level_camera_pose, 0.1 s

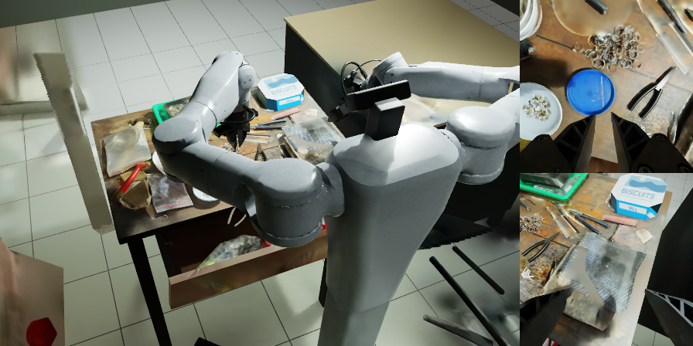R 233 839 1124, -42 80 43, 72 0 69, 78. L -61 888 1033, -1 100 2, 75 -1 66, 17. Camera 984, 0 69 72, 100 0 0
R558710531458580543572500569078 L485722508499600502575499566017

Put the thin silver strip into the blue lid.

R564708533459579545574500567078 L484733509500600500571500570015
